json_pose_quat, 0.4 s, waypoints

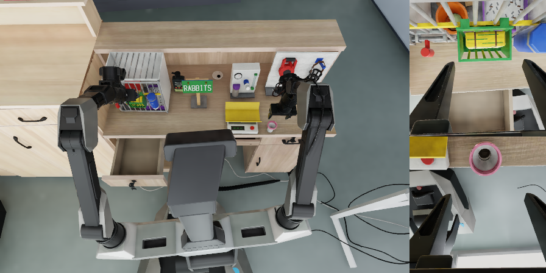R 394 -377 141, 11 0 -99, -11 -99 -2, 70. L 520 259 221, 59 -8 -80, -13 -99 1, 67. Camera -109 -16 997, 46 -3 -89, -10 -100 -2
{"right": {"position": [0.394, -0.377, 0.141], "rotation": [0.005, -0.997, 0.055, -0.054], "gripper": 0.070}, "left": {"position": [0.520, 0.259, 0.221], "rotation": [0.025, 0.947, -0.060, 0.315], "gripper": 0.067}}

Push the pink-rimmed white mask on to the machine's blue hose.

{"right": {"position": [0.407, -0.379, 0.125], "rotation": [-0.001, -0.999, 0.045, -0.009], "gripper": 0.071}}
